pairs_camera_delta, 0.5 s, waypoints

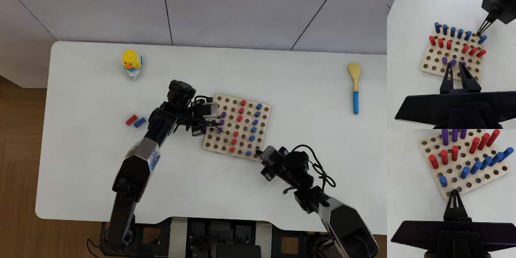R 211 79 1277, -58 -41 70, 65 -76 10, 0. L 73 -26 1250, 80 10 59, 3 98 -21, 19. Camera 1302, 0 -14 -99

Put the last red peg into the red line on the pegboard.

R: position x=+0 y=+0 z=+0 rotation rx=-0.2 ry=+0.1 rz=+0.0 | L: position x=-84 y=-7 z=-1 rotation rx=-37.7 ry=-7.3 rz=-41.1 grip=+12
